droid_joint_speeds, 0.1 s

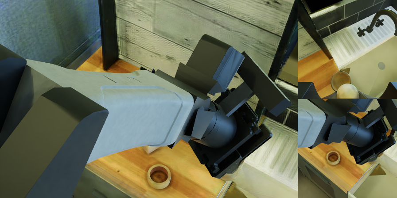R joints -2 90 46 -11 21 23, 340 -57 83, 53 -37 -76, -54 -84 4, 37. Camera 16 -131 633, 51 34 -79, 56 -83 0

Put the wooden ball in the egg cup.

[0.04, 0.00, 0.00, -0.04, 0.02, 0.01, 0.65]
